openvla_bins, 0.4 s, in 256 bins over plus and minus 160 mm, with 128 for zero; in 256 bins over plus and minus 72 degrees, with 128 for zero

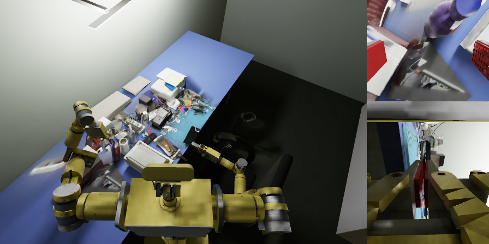R 74 160 1458, -83 -46 31, 1 -57 -82, 3. L -476 127 1232, 0 57 82, 100 1 0, 83. Camera 1312, 1 -57 -82

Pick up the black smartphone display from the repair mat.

128 117 112 128 128 128 0 128 128 128 128 128 128 255
